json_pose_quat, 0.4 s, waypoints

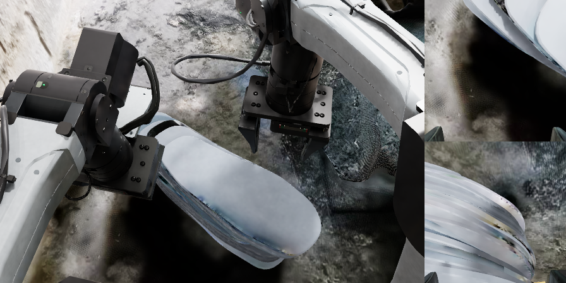R 229 -39 147, -21 8 -98, -16 -99 -4, 62. L 179 157 155, 19 -4 -98, -19 -98 1, 59. Camera -124 5 800, 48 6 -87, 3 -100 -5
{"right": {"position": [0.229, -0.039, 0.147], "rotation": [0.031, -0.991, 0.075, 0.107], "gripper": 0.062}, "left": {"position": [0.179, 0.157, 0.155], "rotation": [0.012, 0.991, -0.096, 0.096], "gripper": 0.059}}

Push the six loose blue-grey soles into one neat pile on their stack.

{"right": {"position": [0.199, -0.099, 0.149], "rotation": [-0.001, -0.997, -0.082, 0.004], "gripper": 0.029}, "left": {"position": [0.211, 0.202, 0.147], "rotation": [0.000, 0.999, 0.045, -0.008], "gripper": 0.023}}
